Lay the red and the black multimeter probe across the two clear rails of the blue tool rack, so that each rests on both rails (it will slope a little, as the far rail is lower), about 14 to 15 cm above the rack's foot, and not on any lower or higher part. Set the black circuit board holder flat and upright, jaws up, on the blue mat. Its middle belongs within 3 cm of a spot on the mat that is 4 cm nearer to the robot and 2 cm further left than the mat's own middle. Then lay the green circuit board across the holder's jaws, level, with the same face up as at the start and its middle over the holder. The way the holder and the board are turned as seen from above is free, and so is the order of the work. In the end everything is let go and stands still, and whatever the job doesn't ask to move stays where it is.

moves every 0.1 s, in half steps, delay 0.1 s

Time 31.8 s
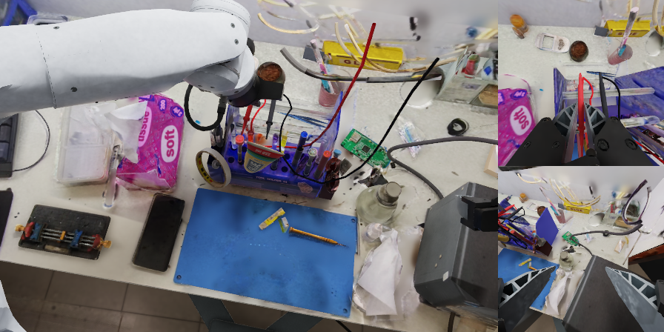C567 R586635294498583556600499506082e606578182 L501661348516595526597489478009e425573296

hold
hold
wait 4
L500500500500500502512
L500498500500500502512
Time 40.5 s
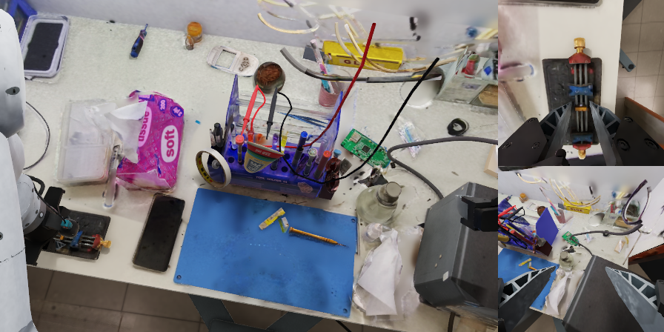C567 R586635294498583556600499506082e606578182 L405696294499600500482500402030e441561295

hold
hold
L500502500500498498478
L500502500500498498478
L502502498500498500489
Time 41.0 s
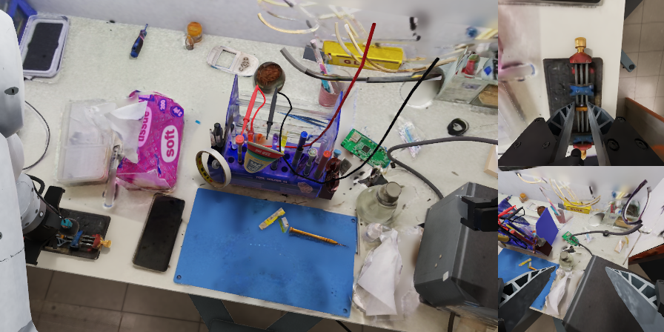C567 R586635294498583556600499506082e606578182 L405696294500600500482500402019e441561295

L502502498500500500490
L502502498500500500490
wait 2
L502496498
L502490498
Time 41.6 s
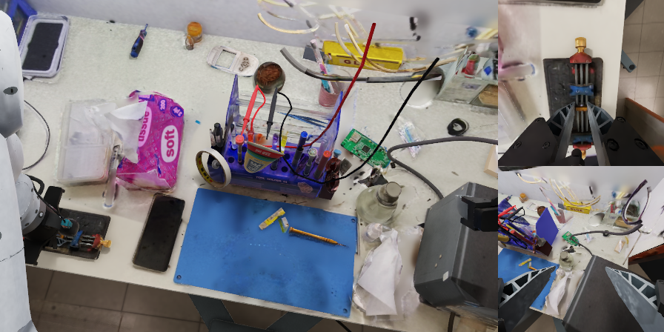C567 R586635294498583556600499506082e606578182 L405696294500600500483500402019e441561295

L500478500
L499470504
L499476504
L499478504
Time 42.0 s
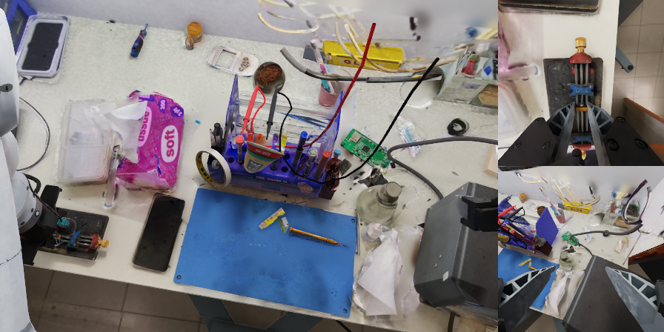C567 R586635294498583556600499506082e606578182 L406693293500600500483500401019e442558294

L498476502
L498484502
L500494502
hold
